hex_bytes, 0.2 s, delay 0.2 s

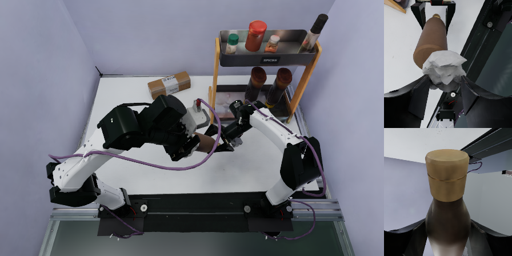R 60 740 361, -76 56 -32, 43 6 -90, 59. L -17 592 288, 62 73 29, 43 0 -90, 49. Camera 949, 0 86 51, 100 0 0

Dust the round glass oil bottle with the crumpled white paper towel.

8008008007FC7FD7FACDC7FF7FB8007FA8037FFEF9
